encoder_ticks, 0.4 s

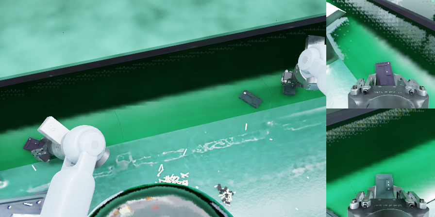R joints 14 34 -70 57 119 -35 24, 624 -542 6, 39 -15 -91, -36 -93 0, 38. L joints 40 -83 -6 -85 -59 17 -86, 565 269 3, 44 55 -71, 78 -63 0, 40. Camera 14 3 1021, 51 -10 -85, -20 -98 0
2204,2435,1255,2692,3401,1646,2321,38,2506,1104,1981,1077,1374,2238,1072,40

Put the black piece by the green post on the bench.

2253,2418,1212,2718,3431,1644,2334,1,2501,1099,1966,1047,1371,2262,1052,0
